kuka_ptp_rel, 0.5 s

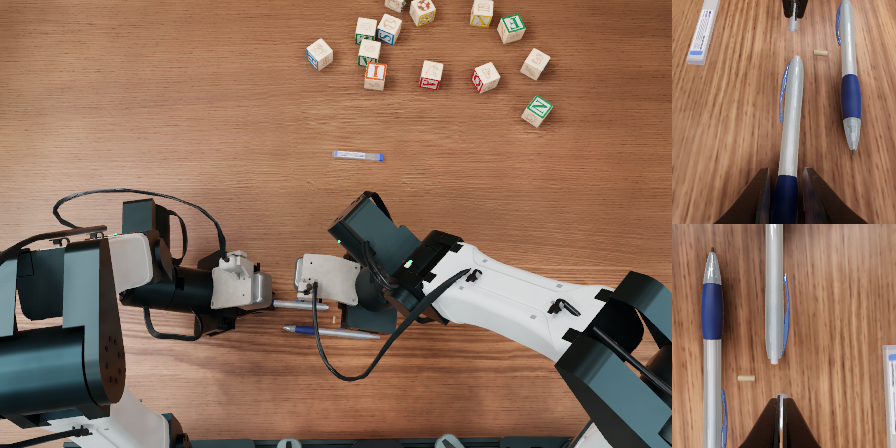R joints 48 101 52 -22 -15 -35, 209 35 33, 2 39 -92, 100 -9 -2, 4. L joints 6 104 35 -31 52 100, 214 144 15, -1 -79 -61, -100 -1 3, 19. Camera 30 54 898, 32 -1 -95, -1 -100 0

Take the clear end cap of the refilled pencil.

R: PTP_REL {A1 -8.57, A2 -4.38, A3 -12.87, A4 16.31, A5 -13.43, A6 -7.91}
R: GRIP(1.2)
L: GRIP(11.7)
